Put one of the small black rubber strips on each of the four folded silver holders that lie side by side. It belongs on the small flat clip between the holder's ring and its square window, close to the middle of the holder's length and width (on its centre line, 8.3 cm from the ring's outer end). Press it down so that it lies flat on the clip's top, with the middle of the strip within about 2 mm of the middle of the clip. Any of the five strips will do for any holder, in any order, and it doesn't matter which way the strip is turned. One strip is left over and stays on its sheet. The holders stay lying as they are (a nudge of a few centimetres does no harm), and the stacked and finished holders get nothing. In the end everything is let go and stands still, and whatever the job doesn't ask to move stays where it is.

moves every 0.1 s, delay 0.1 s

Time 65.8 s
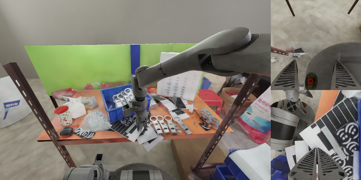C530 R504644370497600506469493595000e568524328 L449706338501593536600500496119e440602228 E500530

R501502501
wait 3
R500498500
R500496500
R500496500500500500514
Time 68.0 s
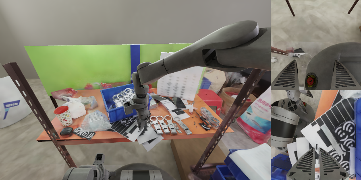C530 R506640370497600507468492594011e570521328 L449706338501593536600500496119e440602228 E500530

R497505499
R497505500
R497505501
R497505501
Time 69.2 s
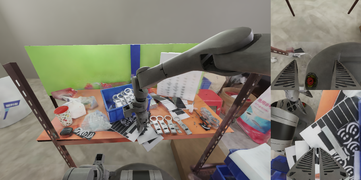C530 R505645369496600507469492595011e569524328 L449706338501593536600500496119e440602228 E500530

R499501502
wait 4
R500501501
R500502501
R500502500
R500502500
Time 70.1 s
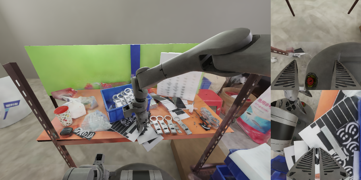C530 R504645370496600508469491595012e569524328 L449706338501593536600500496119e440602228 E500530

R500502500
R500503500
R500503499500500500487
R500502499500500500487
R501499501
hold
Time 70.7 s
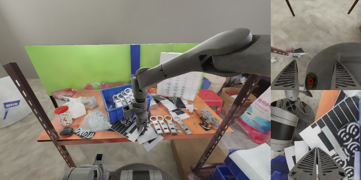C530 R505646369496600507468492595000e569524328 L449706338501593536600500496119e440602228 E500530

hold
hold
R500494500
R500489500
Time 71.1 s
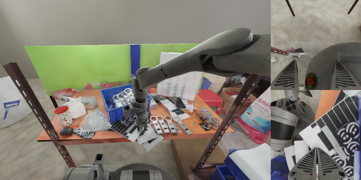C530 R505645370496600508468491595000e569523328 L449706338501593536600500496119e440602228 E500530

R503484501498500500499
R507482502496500499499
R504488503
R502496503
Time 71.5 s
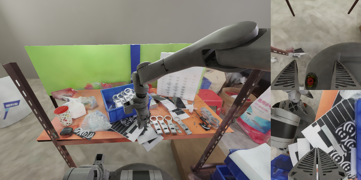C530 R506639370497600505469494595000e570521328 L449706338501593536600500496119e440602228 E500530

R501501499
R502501499
R502501499
R502502499
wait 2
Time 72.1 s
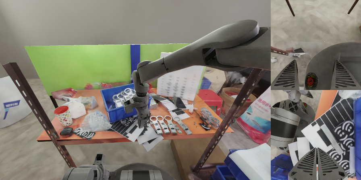C530 R506639370497600505469494595000e570520328 L449706338501593536600500496119e440602228 E500530

hold
R498505499501500500499
R496508499
R496510498502501501499
R496508498
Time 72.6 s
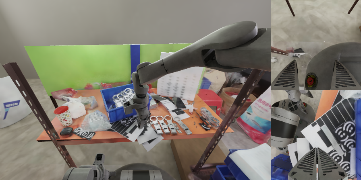C530 R506641370497600506468493594000e569521328 L449706338501593536600500496119e440602228 E500530

R496506497
R496504499
R497504500
R497504500
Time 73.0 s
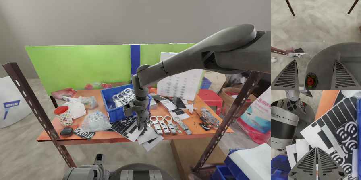C530 R505643370496600507468492595000e570523328 L449706338501593536600500496119e440602228 E500530

R497505500
R497504500
R498503501
R498501501
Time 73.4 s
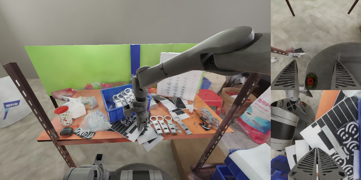C530 R505644369496600507469492595000e569523328 L449706338501593536600500496119e440602228 E500530

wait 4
R499498501
R499495501
R500495500501500500514
R500496499501500500512
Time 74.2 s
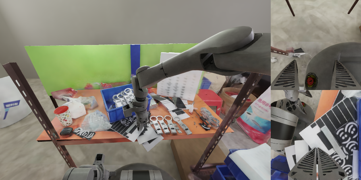C530 R505644370496600508469491595002e569523328 L449706338501593536600500496119e440602228 E500530

R500493500500500500509
R500489501
R501491501
R503494501498500500500
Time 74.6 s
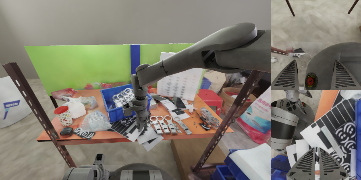C530 R505641370496600508468491594011e570522328 L449706338501593536600500496119e440602228 E500530

R504496501497500500500
R505497503498500499500
R505499502
R503499501
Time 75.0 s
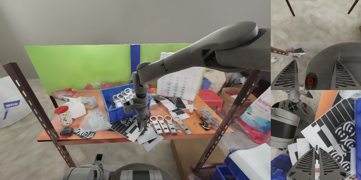C530 R506640370497600505469494595011e570521328 L449706338501593536600500496119e440602228 E500530

R502500501
R502500500
R502501500
R502501500
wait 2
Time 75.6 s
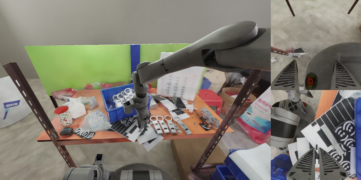C530 R506640370497600505469494595011e570521328 L449706338501593536600500496119e440602228 E500530

hold
R498504500501501501500
R496507499504502502500
R497506497503503501500
R498505496
R497506499501501501500
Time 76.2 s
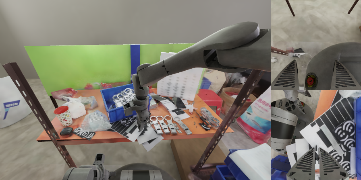C530 R506642370497600509470490595011e571521328 L449706338501593536600500496119e440602228 E500530

R496506499
R498505498
R499505499
R499505499
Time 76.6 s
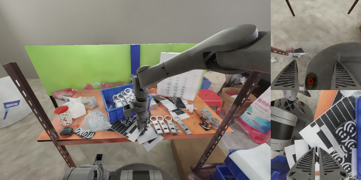C530 R505644370496599510470489595011e571523328 L449706338501593536600500496119e440602228 E500530

R499504500
R499504500
R499504501
R499503500
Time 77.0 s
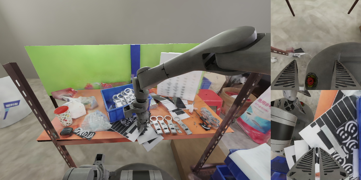C530 R505645370496599510471489595011e571524328 L449706338501593536600500496119e440602228 E500530

R499502500
hold
hold
hold
R499502500
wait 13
R499500500
R499499499
R499500499
R499501500
hold
hold
R499501499500501500488
R499501499500501500488
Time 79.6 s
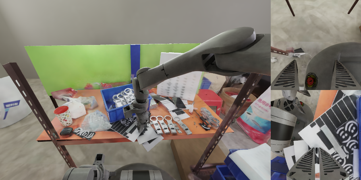C530 R505645370496599510471489595006e570524328 L449706338501593536600500496119e440602228 E500530

hold
hold
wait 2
R499495500
R499490500
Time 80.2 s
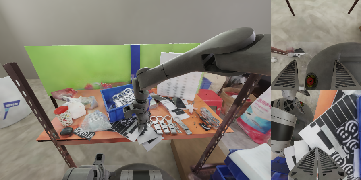C530 R505645370496599510471489595000e570524328 L449706338501593536600500496119e440602228 E500530

R503484502497500500500
R509482504494500499500
R507488506497500499500
R503496504
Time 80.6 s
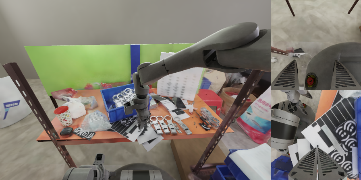C530 R506640370496600505471494596000e570521328 L449706338501593536600500496119e440602228 E500530

R502500501
R502500501
R502500501
R502500501
R502500501
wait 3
R501502501500500500514
R501504501500500500513
R500503500500500500511
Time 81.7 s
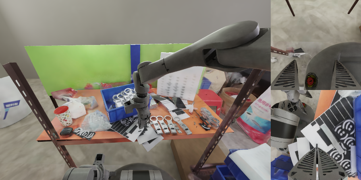C530 R507640370497600506471494596006e570521328 L449706338501593536600500496119e440602228 E500530

R499502499
R499502500
R499502500
R499502500
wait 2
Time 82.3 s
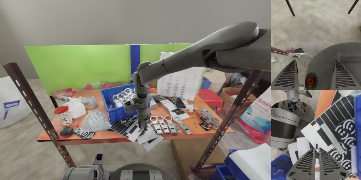C530 R507640370497600505471494596011e570521328 L449706338501593536600500496119e440602228 E500530

hold
R495503500501501498500
R492505499502501496500
R492504497502501497500
R493504497501501498500
R495505497
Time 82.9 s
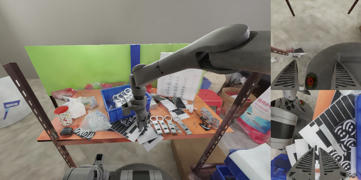C530 R505642371501600508472492596011e565522328 L449706338501593536600500496119e440602228 E500530

R495504497
R497504498
R498504499
R498505499
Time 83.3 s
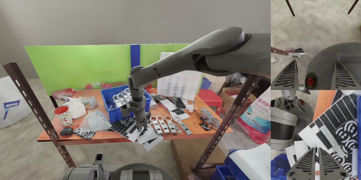C530 R504644370502600508472492596011e564524328 L449706338501593536600500496119e440602228 E500530

R499503499
R499503499
R499503499
R500502499
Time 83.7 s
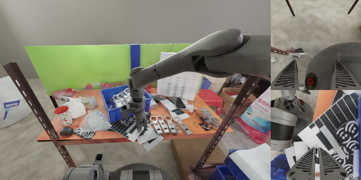C530 R504645370502600508472493596011e563525328 L449706338501593536600500496119e440602228 E500530

R500501500
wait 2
R500501499
R500502499
R500502499
R500502499
R500502500
